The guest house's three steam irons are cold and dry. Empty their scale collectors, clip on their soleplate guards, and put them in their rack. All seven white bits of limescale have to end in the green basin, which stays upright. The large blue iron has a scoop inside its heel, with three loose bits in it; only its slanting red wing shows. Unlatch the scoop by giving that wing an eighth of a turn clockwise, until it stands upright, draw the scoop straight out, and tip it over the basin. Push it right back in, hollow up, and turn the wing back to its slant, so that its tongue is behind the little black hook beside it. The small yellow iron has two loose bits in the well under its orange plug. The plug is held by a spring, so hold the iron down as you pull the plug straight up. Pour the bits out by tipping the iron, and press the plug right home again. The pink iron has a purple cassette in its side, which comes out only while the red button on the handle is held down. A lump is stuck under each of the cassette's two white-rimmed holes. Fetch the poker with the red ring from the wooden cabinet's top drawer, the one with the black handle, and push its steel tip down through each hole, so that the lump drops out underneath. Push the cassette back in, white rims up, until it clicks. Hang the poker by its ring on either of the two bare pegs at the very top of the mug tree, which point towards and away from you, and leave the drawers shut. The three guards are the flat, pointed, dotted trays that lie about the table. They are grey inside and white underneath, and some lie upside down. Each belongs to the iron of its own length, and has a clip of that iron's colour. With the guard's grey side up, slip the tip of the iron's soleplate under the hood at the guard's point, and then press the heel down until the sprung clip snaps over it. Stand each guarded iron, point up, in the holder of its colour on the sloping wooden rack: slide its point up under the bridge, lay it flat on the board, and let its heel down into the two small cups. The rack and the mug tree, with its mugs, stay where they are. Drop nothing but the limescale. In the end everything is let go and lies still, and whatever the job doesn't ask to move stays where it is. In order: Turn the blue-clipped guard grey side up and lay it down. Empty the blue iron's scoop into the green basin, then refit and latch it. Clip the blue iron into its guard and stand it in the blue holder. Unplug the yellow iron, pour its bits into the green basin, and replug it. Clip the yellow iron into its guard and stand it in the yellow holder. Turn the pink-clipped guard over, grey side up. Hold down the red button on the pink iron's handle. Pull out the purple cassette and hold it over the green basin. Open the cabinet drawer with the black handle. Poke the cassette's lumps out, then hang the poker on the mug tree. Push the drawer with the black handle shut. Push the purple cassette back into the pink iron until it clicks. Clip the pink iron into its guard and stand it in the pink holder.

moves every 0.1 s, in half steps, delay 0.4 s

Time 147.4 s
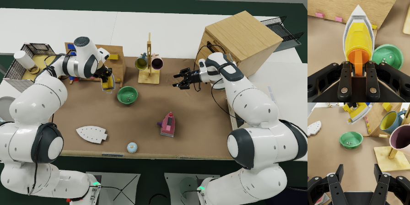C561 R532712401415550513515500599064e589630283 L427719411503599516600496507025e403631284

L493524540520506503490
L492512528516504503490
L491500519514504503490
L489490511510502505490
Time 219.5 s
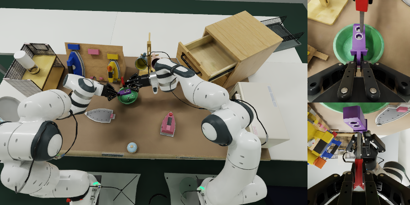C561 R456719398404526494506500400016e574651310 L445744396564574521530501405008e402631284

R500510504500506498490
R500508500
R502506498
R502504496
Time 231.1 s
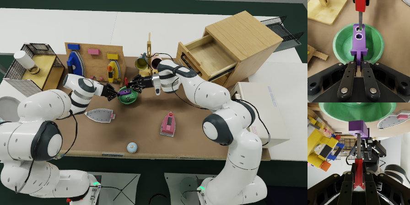C561 R460724400404526497503500400016e575651310 L445744396564574521529501404008e402631284

R496526506 L500496502
R496528506 L500496502
R496526506 L500496502
R496522506 L500496502
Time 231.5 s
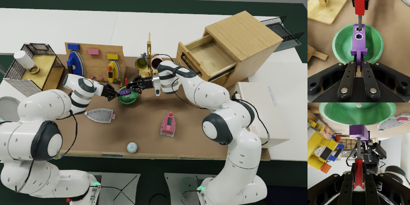C561 R460726400403526497503500400016e575652311 L445745395564574520529501404008e402631284

R496518506 L500496502
R496514506
R494514506
R494512506
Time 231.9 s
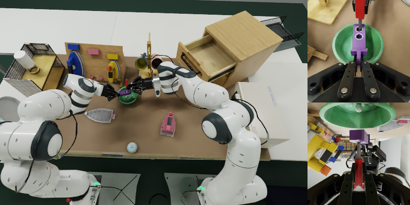C561 R460728400403526497503500400016e575652312 L445745395564574520529501404008e402631284

R494510506
R494506504
R496502502
hold
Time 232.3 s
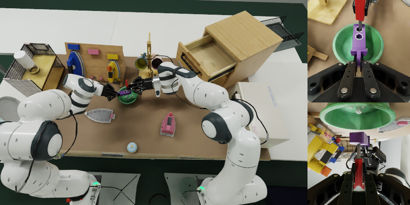C561 R460729400403526497503500400016e575653312 L445744396564574520529501404008e402631284

L500504498
L500504496
L500504496
L500504496
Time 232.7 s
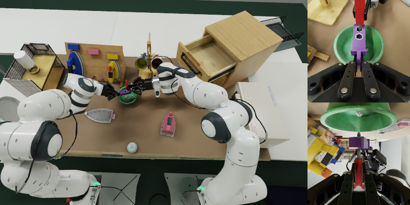C561 R460730400403526497503500400016e575654313 L445744396564574521529501404008e402631284

L502504496
L502504496
L500504496
L500504496
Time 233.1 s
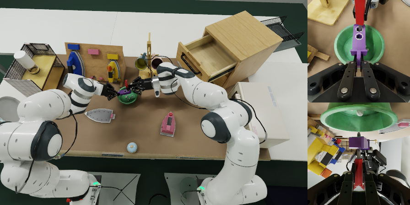C561 R460730400404526497503500400016e575654313 L445744396564574521530501405008e402631284

L502504496
L502502496
hold
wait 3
R502488500
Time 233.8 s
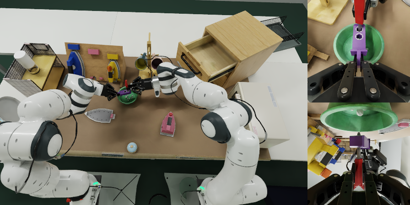C561 R459730400404526497503501400016e575654313 L445744396564574521530501405008e402631284

R502476500
R502456498
R502442496
R517432481510494495490
R530430466521490489490
R563432434542480479490
R591438406560472468490
R617442378575464461490
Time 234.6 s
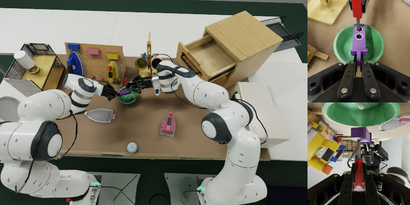C561 R459725401404527497503501400016e575652311 L445744396564574521530501405008e402631284

R632444361583458456490
R638450357587454454490
R638456359589450454490
R631464373587444454490
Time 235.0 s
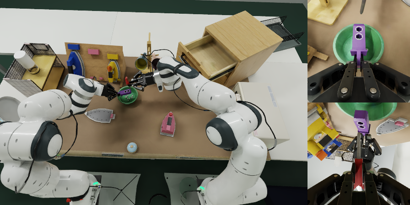C561 R465715396408538496513522403016e577643302 L445744396564574521530501405008e402631284

R624472384585438454490
R615476398581434453490
R609478407579430455490
R600482417575424453490
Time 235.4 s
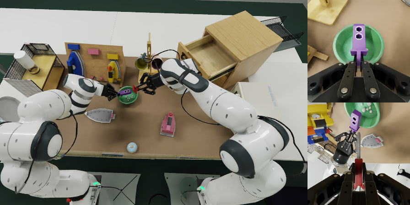C561 R481705381420560498542554427016e581630279 L445744396564574521530501405008e402631284

R595484424571422453490
R585486436568418450490
R576488447566414450490
R567492456562412448490
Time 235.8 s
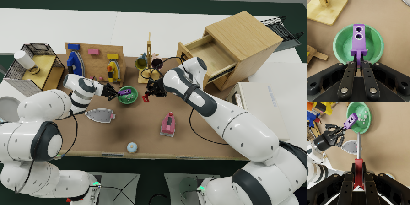C561 R495698369436577505573563472016e584625258 L445744396564574521530501405008e402631284

R559494462560410448490
R552498471556408446490
R546498479556408444490
R536502494552406439490
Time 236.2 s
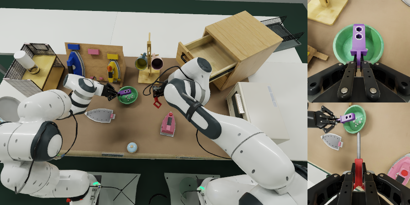C561 R506693363453587515587543525016e586625245 L445744396564574521530501405008e402631284

R528504508552406439490
R519506521550406437490
R514508529549406435490
R505510538545408433490
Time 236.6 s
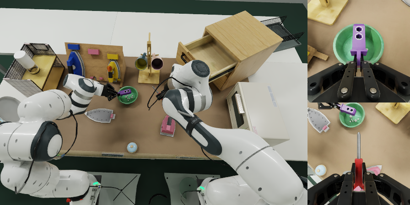C561 R513690361469592525573506568016e587626238 L445744396564574521530501405008e402631284

R499512548543408431490
R488516561539410426490
R479522573537412424490
R470526584535414422490
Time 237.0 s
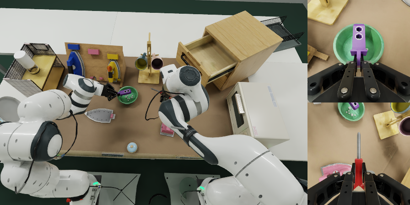C561 R515687365484590540532466589016e587626236 L445744396564574521530501405008e402631284

R466524594534414420490
R458524611534418418490
R451524623532422416490
R440528638532428414490
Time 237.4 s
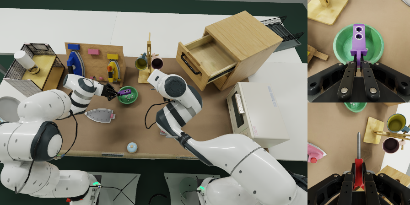C561 R515686372494584555485445582016e586626238 L445744396564574521530501405008e402631284

R429530652530432412490
R421532657530436414490
R421534661528440416490
R438532646521456433490
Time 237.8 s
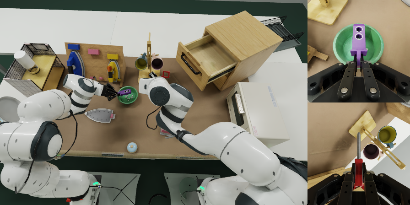C561 R510688385502571571433448554016e582625249 L445744396564574521530501405008e402631284

R453530631514468449490
R469526604506482466490
R480522585502490478490
R488516561499496486490
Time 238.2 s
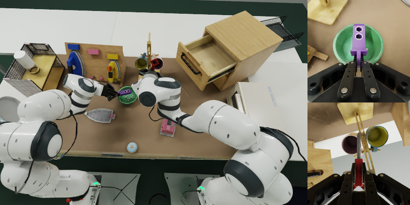C561 R499691407503551586403482515016e579628273 L445744396564574521530501405008e402631284

R493514544499498490490
R496510528499498492490
R499510516499498492490
R499510510497500492490
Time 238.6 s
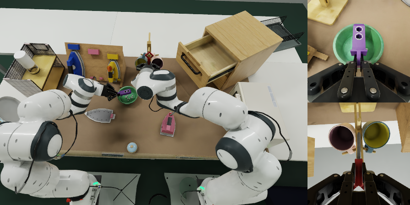C561 R496694421502546589400495504016e577634287 L445744396564574521530501405008e402631284

R499510508497500492490
R502510506497500492490
R504512506497500492490
R502512504496500494490
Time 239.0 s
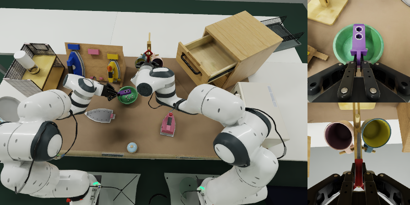C561 R495694426501546589400496504016e576636291 L445744396564574521530501405008e402631284

R502510502
R500506500
hold
hold
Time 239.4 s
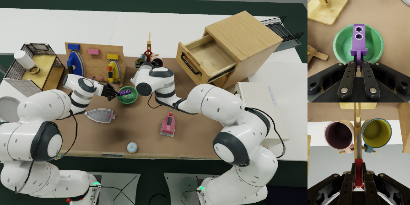C561 R495694426502546589400498503016e576636292 L445744396564574521530501405008e402631284

hold
hold
hold
hold
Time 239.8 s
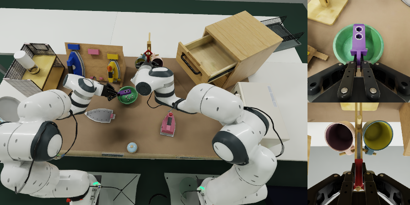C561 R495695427503547588400500503016e576637293 L445744396564574521530501405008e402631284

R501500508
R501500516
R502504526
R502508536
R501512542
R499514542
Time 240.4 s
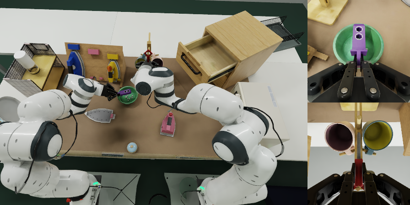C561 R495695427503547588400500504016e576637293 L445744396564574521530501405008e402631284

R496512536
R494510530
R494510526
R494508524
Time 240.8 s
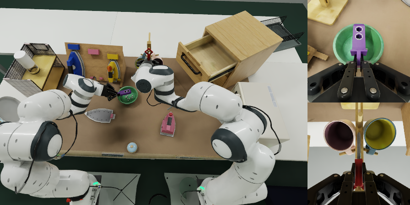C561 R495696431504548588400500504016e576638295 L445744396564574521530501405008e402631284

R495506520
R495506520
R497506520
R497504518504498498490
